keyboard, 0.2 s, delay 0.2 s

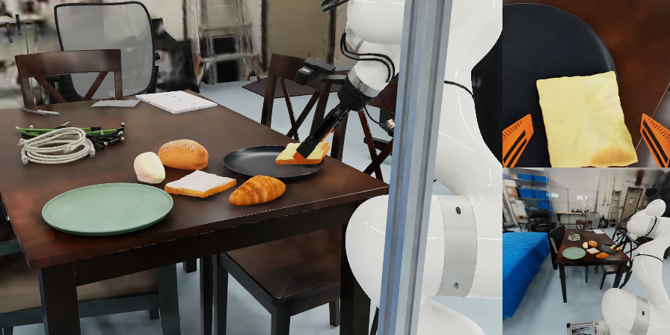R 140 478 1536, -50 78 37, 46 -12 88, 131. Camera 508, 0 32 95, 100 0 0

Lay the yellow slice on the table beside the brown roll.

> f1 x40
